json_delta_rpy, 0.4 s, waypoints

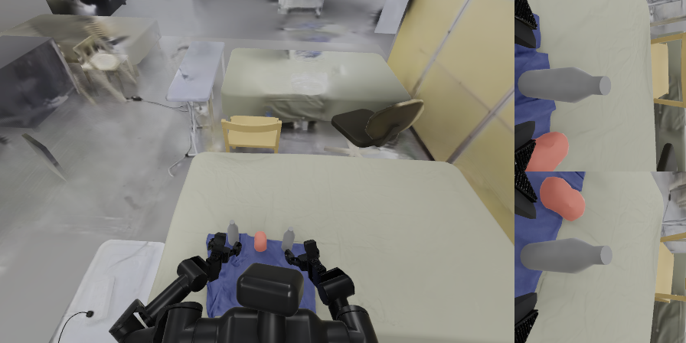R 467 -156 175, 80 26 -55, 31 -95 0, 82. L 494 182 172, 82 -14 -55, -17 -99 0, 82. Camera -118 47 1339, 68 0 -73, 2 -100 2

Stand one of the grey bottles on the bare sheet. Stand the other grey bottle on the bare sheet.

{"right": {"position": {"x": 79.3, "y": 25.2, "z": -51.5}}, "left": {"position": {"x": 80.6, "y": -14.6, "z": -51.6}, "rotation": {"roll": 0.1, "pitch": 0.0, "yaw": 0.0}, "grip": 0.99}}
